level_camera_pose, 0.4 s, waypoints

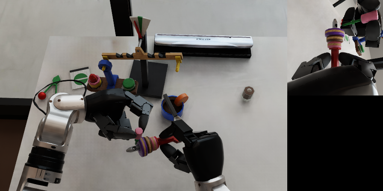R 20 636 260, -77 39 50, -5 -82 57, 14, tips -12 67 124, -12 90 121, -48 37 56. L -31 554 241, 60 -28 -75, 80 18 58, 12, tips 20 76 120, 23 95 125, 51 42 48. Camera 708, -3 87 50, 100 4 0
R505659315423539550495418557014t500500500i500500500m500500500 L492639310560472425580518558012t500500500i500500500m500500500

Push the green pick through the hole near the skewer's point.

R505659315423539550495418557000 L492640310563474427578520560000
